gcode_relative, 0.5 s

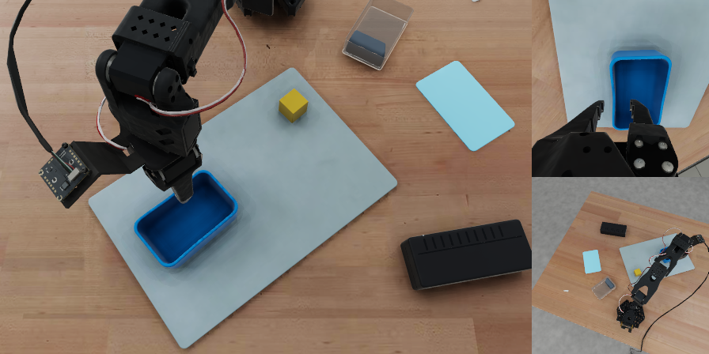R 271 -95 63, 14 -5 -99, 75 66 7, 24. Camera 407 -8 464, -34 0 -94, 0 100 0

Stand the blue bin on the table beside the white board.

G91 G1 X0.7 Y0.6 Z0.3 A0.0 B0.2 C0.1 S22.7
